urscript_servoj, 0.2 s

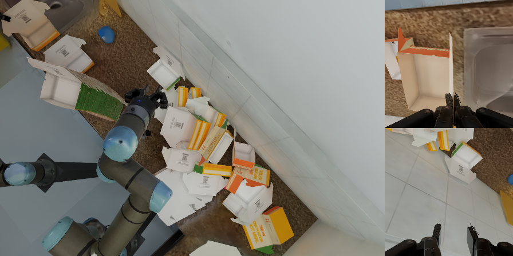R joints 91 -75 44 -100 -72 -21, 679 -76 665, 62 32 -72, -48 87 -3, 36. L joints 134 -51 45 -89 -119 56, 557 844 311, 38 -30 -88, 25 94 -21, 2. Camera 564 -340 1495, 11 9 -99, 62 -78 0
servoj([1.5878, -1.3175, 0.7657, -1.7460, -1.2619, -0.3627]) # right
rq_move(150) # right
servoj([2.3331, -0.8850, 0.7896, -1.5512, -2.0764, 0.9726]) # left
rq_move(248) # left

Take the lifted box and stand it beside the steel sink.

servoj([2.2991, -0.8392, 0.9756, -1.7749, -2.0739, 0.8643]) # left
rq_move(254) # left
